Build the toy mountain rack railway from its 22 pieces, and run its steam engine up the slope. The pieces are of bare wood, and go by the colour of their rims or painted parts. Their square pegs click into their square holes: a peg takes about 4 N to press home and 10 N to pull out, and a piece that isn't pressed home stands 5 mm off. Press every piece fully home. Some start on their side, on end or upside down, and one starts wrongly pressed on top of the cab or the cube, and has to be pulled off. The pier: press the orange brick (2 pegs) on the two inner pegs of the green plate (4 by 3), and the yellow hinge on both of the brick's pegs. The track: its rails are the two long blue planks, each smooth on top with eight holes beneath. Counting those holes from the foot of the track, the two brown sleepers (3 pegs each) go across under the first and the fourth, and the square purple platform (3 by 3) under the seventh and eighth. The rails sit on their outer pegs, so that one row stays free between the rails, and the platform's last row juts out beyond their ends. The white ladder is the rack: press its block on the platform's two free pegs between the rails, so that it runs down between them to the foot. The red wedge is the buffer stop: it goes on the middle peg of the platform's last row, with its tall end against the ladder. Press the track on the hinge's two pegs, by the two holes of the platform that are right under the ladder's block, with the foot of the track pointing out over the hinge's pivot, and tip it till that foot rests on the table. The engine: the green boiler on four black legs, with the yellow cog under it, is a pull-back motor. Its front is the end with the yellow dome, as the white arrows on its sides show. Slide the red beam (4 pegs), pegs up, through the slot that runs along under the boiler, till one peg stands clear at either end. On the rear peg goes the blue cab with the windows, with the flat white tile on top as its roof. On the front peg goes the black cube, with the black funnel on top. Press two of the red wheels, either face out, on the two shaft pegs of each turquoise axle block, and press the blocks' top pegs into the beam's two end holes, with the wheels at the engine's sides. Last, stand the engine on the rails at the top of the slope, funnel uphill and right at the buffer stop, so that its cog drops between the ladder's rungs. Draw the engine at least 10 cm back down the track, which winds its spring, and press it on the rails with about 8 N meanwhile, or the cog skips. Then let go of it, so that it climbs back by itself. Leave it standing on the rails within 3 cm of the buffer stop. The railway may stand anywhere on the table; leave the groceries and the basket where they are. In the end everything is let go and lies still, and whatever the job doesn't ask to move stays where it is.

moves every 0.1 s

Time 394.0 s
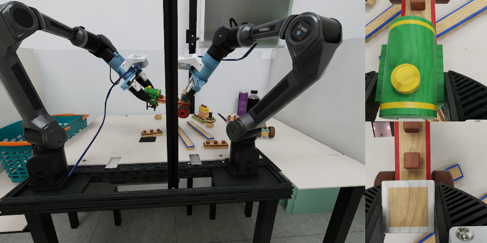C518 R503532426451579536514466593031 L469532431565574517485534407045

R491499502
R489498503
R490497504 L502499499
R491496504 L502499499
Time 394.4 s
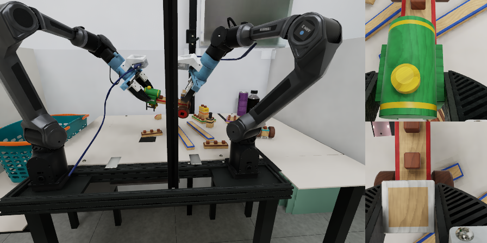C518 R502532425452580537514466593031 L469532431564575517485534407045

R492496503501500503490 L502499499
R492496503501500503490 L502499498
R492496503501500503490 L502499498
R493496503501500503490 L502499499
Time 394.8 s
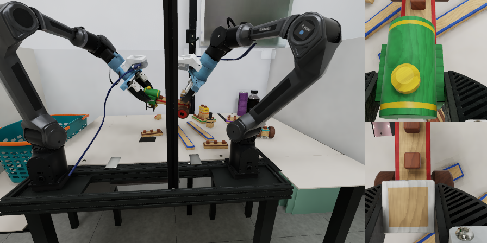C518 R502532426452580536514466593031 L468532431564575517485534407045

R493496503501500503490 L503498499
R494496503 L503498499
R494496503 L503498498
R494495502 L503498498
R495495502 L503498498
R495495502501500503490 L503498498
R495495502 L503498498
R495495502 L503498498
R495495502 L503498498
R495495502 L503498498
R495495502 L503498498
R497498503501500503490 L503498498
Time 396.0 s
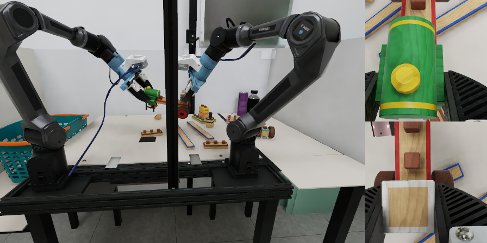C518 R502532426452580536514466593031 L468532431564575517486534407045

R500501504500499504490 L503498498
R501503504500500504490 L503498498
R502505503499500503490 L503498498
R504507502499501503490 L503499497
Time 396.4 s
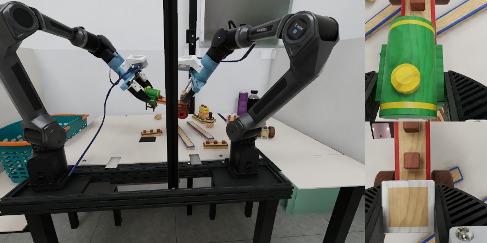C518 R502533427449579535513467593031 L468532431564575518486534407045

R504507502 L503499497
R503506501 L502499497
R503504500 L502499497
R501503498 L501500497
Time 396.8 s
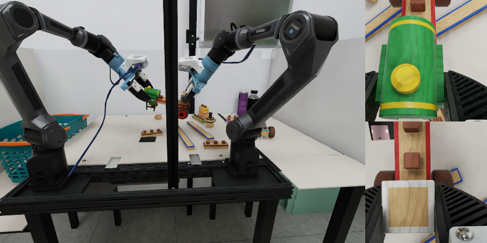C518 R502533427448578535513467593031 L469532432564574518486535407045

R500502497 L501500497
R500502498 L501500497
R501502498 L501499498
R501502499 L501499498
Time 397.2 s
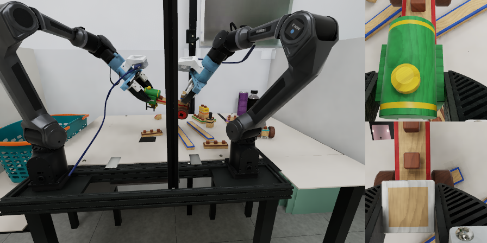C518 R502533427448578535514467593031 L469532432564575518486534407045

R501502499 L501499498
R501502499 L501499498
R501502499 L501499498
R501502499 L501499498
R501502499 L501499498
R501502499 L501499498
L501499498
hold
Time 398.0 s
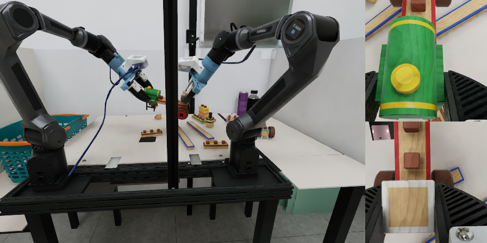C518 R502533427448578535514467593031 L469532432564574518486534407045

hold
hold
hold
hold
hold
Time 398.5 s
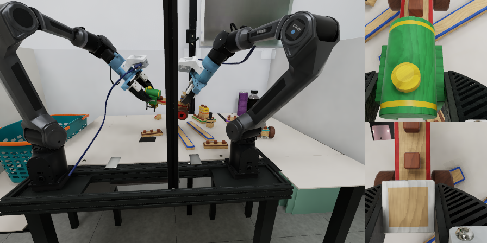C518 R502534427448578535515468593031 L469532431565574517486534407045

L498500502
L499500502
R502500501 L499500502
R505500502499501499490 L499500502
R504500501
R503500500
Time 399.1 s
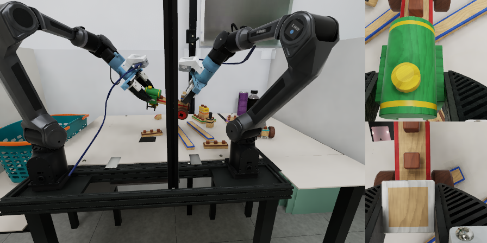C518 R502534427448578535516468593031 L469531431565574517486534407045

R502499499 L498501500
R501498499 L498501500
R501498499
R501498500
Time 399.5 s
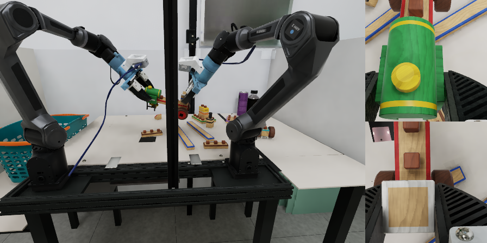C518 R502533427448578535517469594031 L469531431565574517486534407045

R502498500
R502498500
R502498500
R502499500
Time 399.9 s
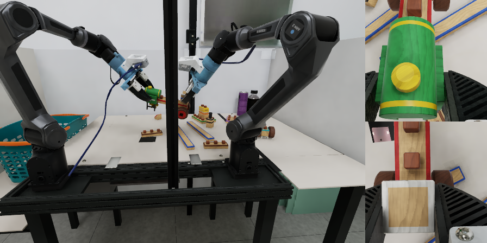C518 R502533427448578535517469594031 L470531431565574517486534407045

hold
hold
hold
hold
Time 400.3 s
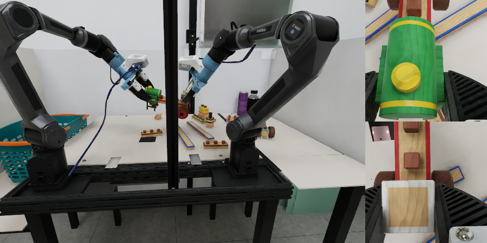C518 R502533427448578535516469594031 L470531431565574517486534407045

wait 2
R504501500
R506502500500499500490
R506502499
R505501499 L499501502
R503501498 L499501502
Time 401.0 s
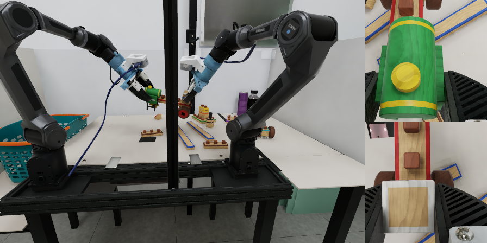C518 R504533428448578536516468593031 L470531430566574515485533407045

R500501496 L499501504
R498500494 L499501504
R498500494 L499501504
R499500495 L499501504
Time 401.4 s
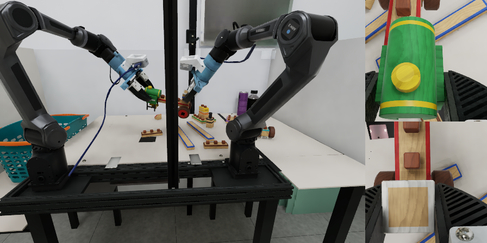C518 R504532428448578536517469593031 L470531430566574515485533407045

R500500495 L499501504
R500501496 L499501503
R500501496 L499501502
R500501496
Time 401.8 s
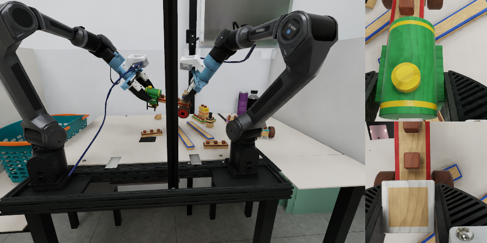C518 R504532428448578536517469593031 L470531430566574516485533407045

R500501496
R500501497
R500501497
R501501498
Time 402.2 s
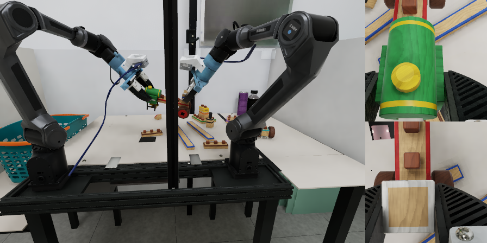C518 R503532427448578535516469594031 L470531430565574516485533407045

R501501499
hold
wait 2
R498501498501499501490
R497502496
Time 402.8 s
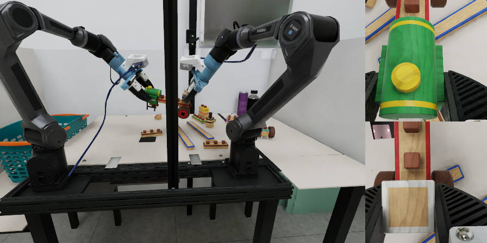C518 R504533426448578535515468594031 L470531430565574516485534407045

R496500496
R495498498
R497497503
R497496506
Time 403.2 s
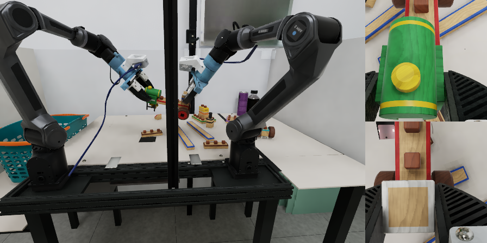C518 R503533425448578534514469594031 L470532430565574516485534407045

R496497507
R494499507
R493499505
R493499503
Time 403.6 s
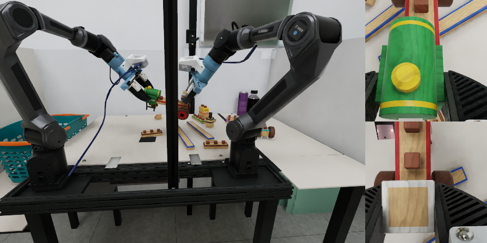C518 R502533425448578534513468594031 L469532431565574517485534407045

R492497503
R490496504 L502499499
R491496504 L502498499
R492495505501500503490 L503498500
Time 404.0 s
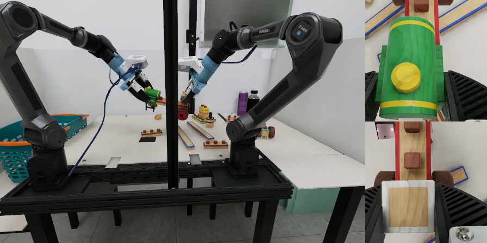C518 R502534425449579535514468594031 L469532430564575517485533407045

R492493505502500503490 L503498500
R492493505502500503490 L503497500
R492493505501501503490 L502498500
R492494505501500503490 L502498500
R493493504502500503490 L502498500
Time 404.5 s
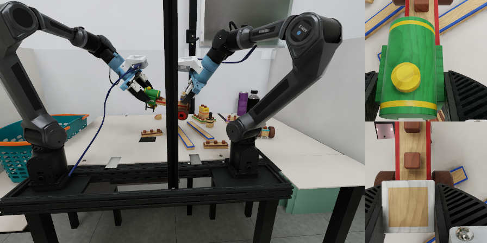C518 R502534425449579535514467594031 L468532431564575517485534407045

R494493504502500503490 L503498499
R494493503501500503490 L503498498
R495494502 L503498498
R495494502501500503490 L503498498
R495494502501500503490 L503498498
R495494502501500503490 L503498498
R495494502501500503490 L503499498
R495494502501500503490 L503499497
R495494502 L503498498
R495494501 L503499498
R496494501501500503490 L503499497
R495494501 L503499497
R498497503 L503499497
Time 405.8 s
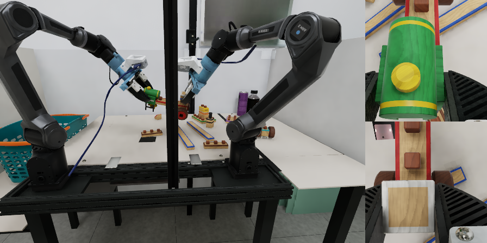C518 R502533426449579535514467593031 L468532431564575517486534407045

R500500505501500503490 L503499497
R501502505500500503490 L503499497
R502505505 L503499496
R504506504499500503490 L503499496
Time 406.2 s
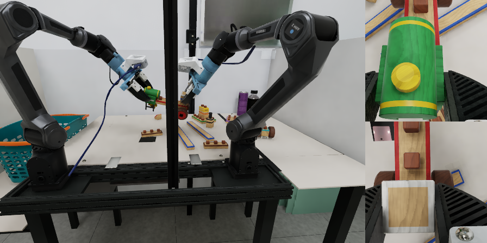C518 R502534427447577535512466593031 L468532432564574518486534407045

R503505503 L503499496
R502504501 L502500496
R501502499 L502500496
R499501498498502501490 L501501496
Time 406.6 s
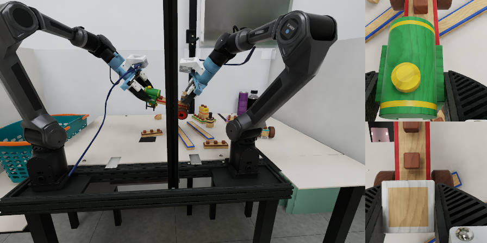C518 R502534428446576535512465593031 L469532432565574519487535407045

R499502498497502501490 L501501497
R499502498497502500490 L501501497
R500502499 L501501496
L501500496
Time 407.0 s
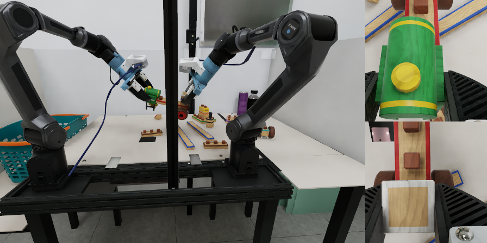C518 R502534428446577535513466593031 L469532432565574519487535407045

L501500497
L501500496
L501500496
L501500497
L501500497
L501500497
L501500497
L501500497
L501500496
R502500501 L501500497
R504500503499502500490 L501500497
R506501504 L501500497
R505500504 L501500497
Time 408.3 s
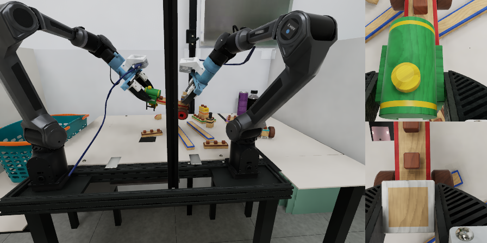C518 R502534428446577535512466593031 L469532432565574518486535407045

R503499503 L500500497
R501498501 L499501498
R500497501499502501490
R501497502499503501490
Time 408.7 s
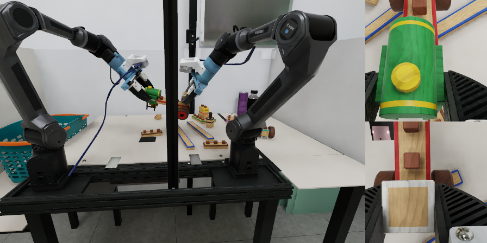C518 R503534428446577535512466593031 L469532431565574518486534407045

R501497502499503501490
R501497503499503501490
R501498503499503501490
R501497503
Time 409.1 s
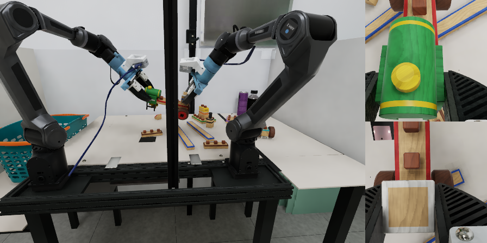C518 R503534427446577534512467594031 L469532431565574518486534407045

R501497503
R501497503
R501498503
R501500502
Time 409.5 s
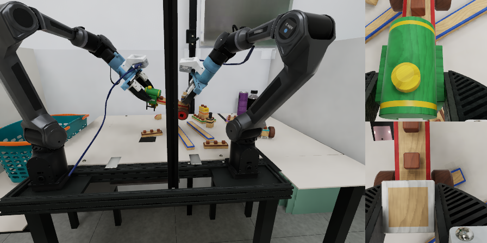C518 R502534428447578534514469594031 L469532431565574517486534407045

hold
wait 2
R503499499
R505498498501501500490
R504499497
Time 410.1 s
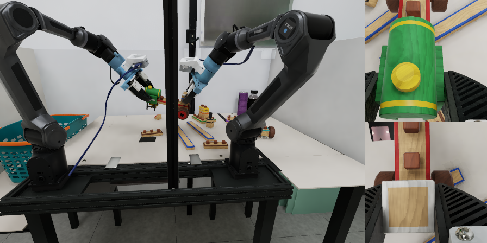C518 R503534428447577534515469594031 L470531431565574517486534407045

R503499497
R502499496 L499501501
R501498496 L499502501
R501498496 L499501501
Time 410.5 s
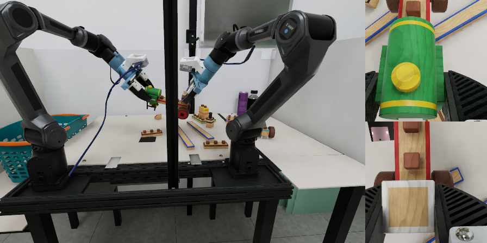C518 R503533428447577535515469594031 L470531431566573517486534407045

R501498497 L499502501
R501498497 L499501501
R502498498 L499501501
R502498498
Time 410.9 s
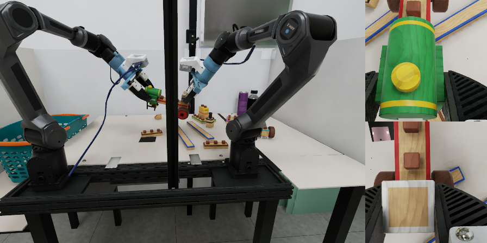C518 R503534428447577535516469594031 L470531431566573517486534407045

R502498498
R501498498
R501499498 L499501502
L499501502
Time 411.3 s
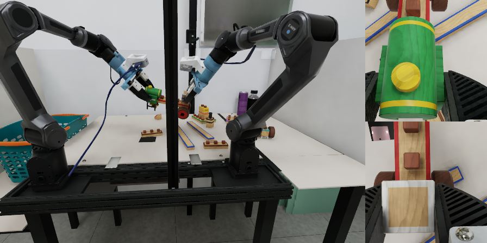C518 R503533427447577535516468593031 L470531431566573517486534407045

L499501502
L499501502
L499501502
hold
R499499499
R498497497501499499490
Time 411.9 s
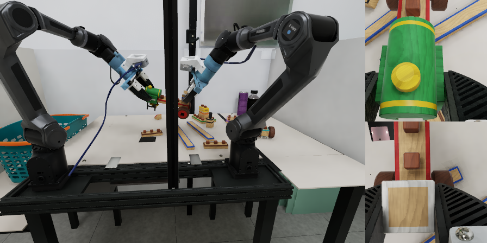C518 R503533427447577535516468593031 L470531431566574517486534407045

R497497496
R497497496
R498498500
R498498503500500500490
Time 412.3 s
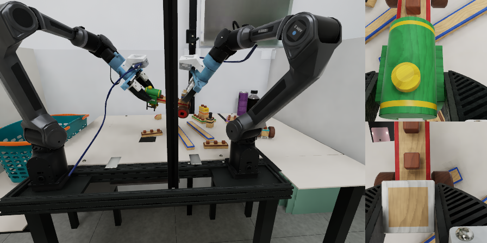C518 R503532427448577536516467593031 L470532430565574517485534407045

R496500504
R495502504
R494503502
R493503499
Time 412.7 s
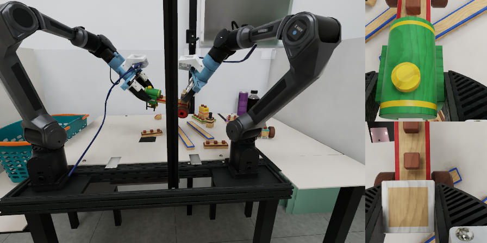C518 R502532427448577537516467593031 L469532431565574517486534407045

R492501500
R491499501 L501499499
R492499501 L502499499
R493499501 L502498499
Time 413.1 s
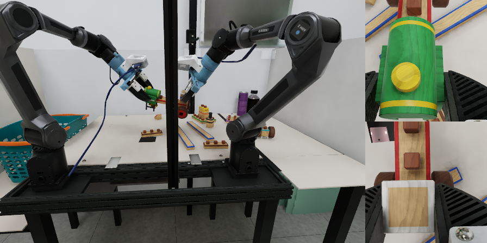C518 R502532427449578537517467593031 L469532431565574517486534407045

R493499501 L502498499
R493499501 L502499499
R494498501 L502499499
R496500502
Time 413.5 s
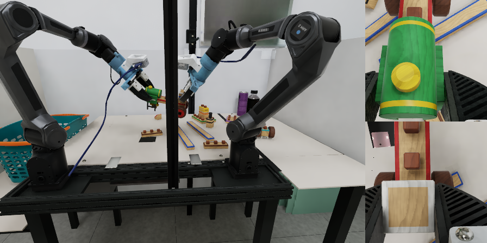C518 R500532426448577536516467593031 L470531430566574516486534407045

R498501502 L498501501
L498501501
L498500501
L498500501
L498500501
L498500501
L498500501
R495499501
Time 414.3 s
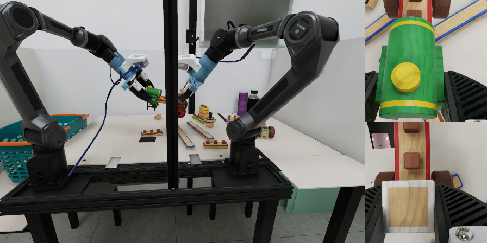C518 R499532427447577536516467593031 L470531430566574517486534407045

R488498501
R484497501
R484497501
R484497501500500500490
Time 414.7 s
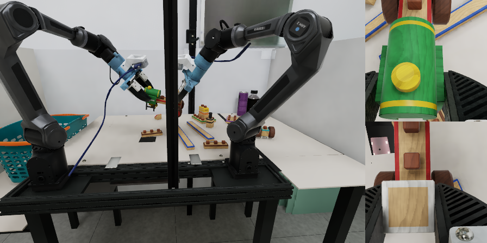C518 R495532428449578536515467593031 L469532431564575517486534407045

R481495500 L502499498
R478493500 L504498498
R476491500500499503490 L506497497
R473489500500498504490 L508496496
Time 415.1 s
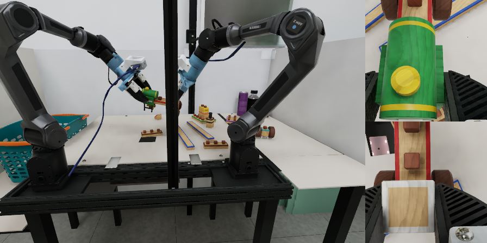C518 R493532429452580536515467593031 L466533432562576518485534407045

R471488499501498505490 L511495495499501497490
R475488498501498506490 L514493493499502496490
R474487497501498507490 L516492492499503495490
R472485498501497507490 L518491492499503494490
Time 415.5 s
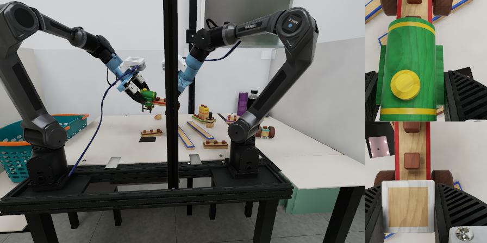C518 R490533429454581536515467593031 L464534433560578519486534407045

R470484498502497507490 L518490491499503494490
R472484497502497508490 L520490491499503494490
R473484497502497509490 L521489490499503493490
R473484497502497509490 L522488490498503493490
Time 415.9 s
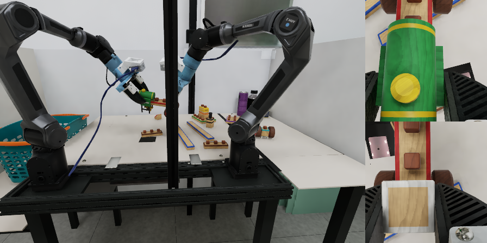C518 R489533429456582536515467593031 L463535433559579519486534407045

R472483497502497509490 L523488490498503493490
R471482498502497509490 L523488490499503493490
R472482498502496510490 L524487490499504492490
R473482498503496510490 L524486490499504492490
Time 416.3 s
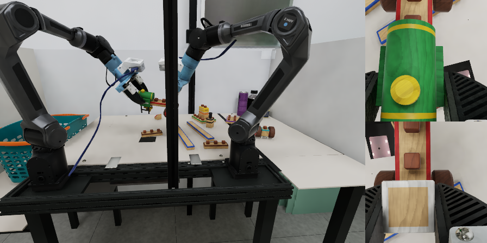C518 R489533429457583535515468593031 L462535433558579519486533407045

R476483498503497510490 L525486490499504492490
R478483498503497511490 L525486490499504492490
R478483498503497510490 L525486490499503492490
R478483498503497510490 L525486490499504492490
R478483498503497511490 L525486490499504492490
R478483498503497510490 L525486490499504492490
R478483498503497510490 L525486490499504492490
R478483498503497510490 L525486490499504492490
R478483498503497510490 L525486490499504492490
R478483498503497510490 L525486490499504492490
R478483498503497510490 L525486490499504492490
R478483498503497510490 L525486490499504492490
R478483498503497510490 L525486490499504492490
R478483498503497510490 L525486490499504492490
R478483498503497510490 L525486490499504492490
R500500500500500500490 L525486490499504492490
L525486490499504492490
R497498499 L525486490499504492490
R495497500 L523485490500504492490
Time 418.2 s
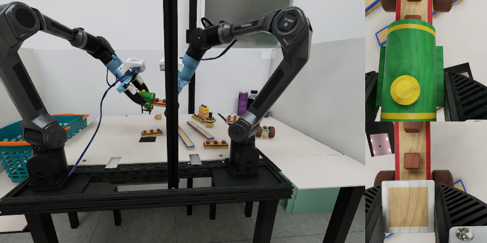C518 R489533429458584535515468594031 L463536433558579519486533407045

R495497500 L522485490500503492490
R494497500 L522485490499503492490
R488496500 L522485491499503492490
R482495499 L522485491500504492490
R478495502502497503490 L521485491500504492490
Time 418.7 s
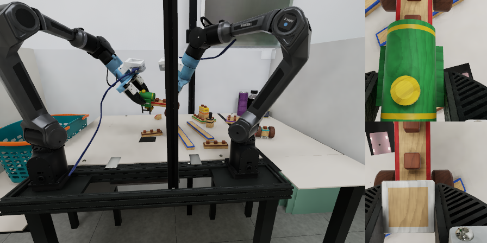C518 R489533429459584535515468594031 L463536433558579519486533407045

R474496505502495505490 L521485490499503492490
R469496503502496507490 L523485489499503492490
R465495501502497510490 L524485489499504492490
R461491500502499509490 L525484489500504492490
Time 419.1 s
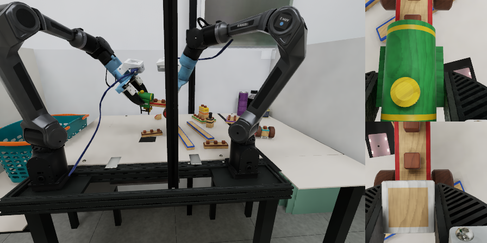C518 R488534430460584535515468594031 L461537434557580520486533407045

R458488499502501508490 L527483488499504491490
R461487499502500509490 L529481487499504490490
R480494500501500504490 L521483491499503492490
R495500501 L510490497500501496490
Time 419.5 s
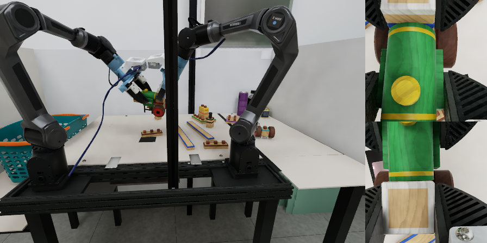C518 R478531430454581536518469593031 L466534432561577517485533407045

R495501500 L509491497500501496490
R495501500 L509492496500501496490
R494501500 L509492496500501496490
R494502500 L509492496500501496490
R494502500 L509492496500501496490
R494501500 L508492496499501497490
R494502500 L508492496499501497490
R494502500 L509492496499501496490
R494502500 L509492496499501496490
R494502500 L508492496499501497490
R494502500 L508492496499501497490
